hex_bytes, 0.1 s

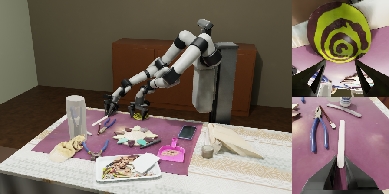R -252 808 1864, -34 67 -67, -89 0 45, 23. L -56 806 1824, -15 97 -19, 84 3 -54, 80. Camera 820, 0 34 94, 100 0 0

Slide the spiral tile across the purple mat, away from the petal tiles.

800800800800800800C0E83F7FD7F08008008001D2
